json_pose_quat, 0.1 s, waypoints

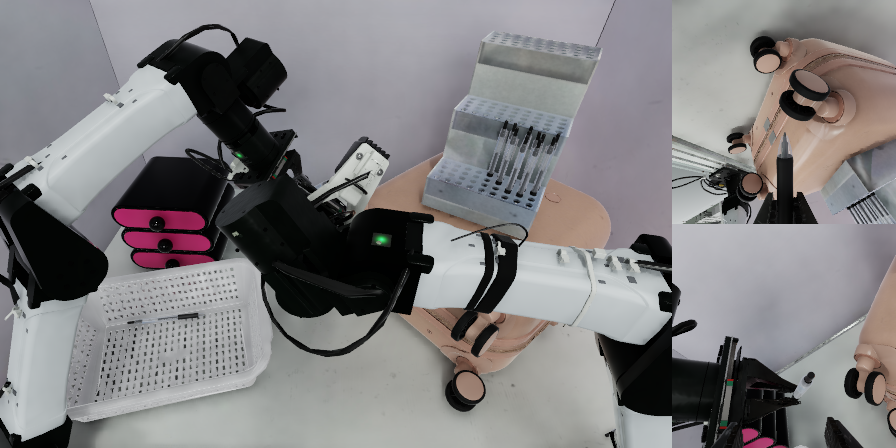R 241 40 377, 99 2 -13, -6 -79 -61, 45. L 334 77 307, 14 -52 -85, 86 -37 36, 8. Camera -176 8 685, 76 1 -65, 3 -100 2
{"right": {"position": [0.241, 0.040, 0.377], "rotation": [0.223, -0.714, 0.237, -0.619], "gripper": 0.045}, "left": {"position": [0.334, 0.077, 0.307], "rotation": [0.267, 0.824, 0.495, -0.076], "gripper": 0.008}}

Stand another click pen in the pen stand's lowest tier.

{"right": {"position": [0.266, 0.035, 0.369], "rotation": [0.189, -0.714, 0.229, -0.634], "gripper": 0.046}, "left": {"position": [0.326, 0.078, 0.320], "rotation": [0.274, 0.818, 0.497, -0.092], "gripper": 0.000}}
